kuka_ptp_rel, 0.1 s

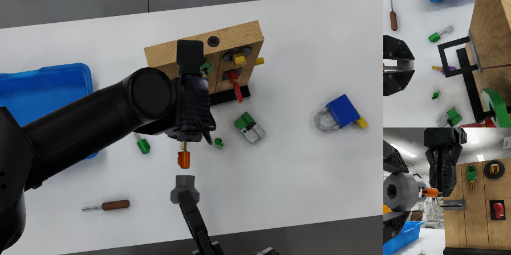R joints 13 -7 59 -79 -106 -40 42, 309 46 200, 95 29 5, 3 6 -100, 60. L joints -82 16 -108 -73 154 32 65, 439 32 204, 2 7 -100, -13 -99 -7, 16. Camera 233 38 1178, 22 -2 -98, -11 -99 0

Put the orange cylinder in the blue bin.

R: GRIP(18.3)
L: PTP_REL {A1 -0.01, A2 -0.41, A3 0.00, A4 1.00, A5 -0.01, A6 0.56, A7 -0.27}
L: GRIP(0.0)
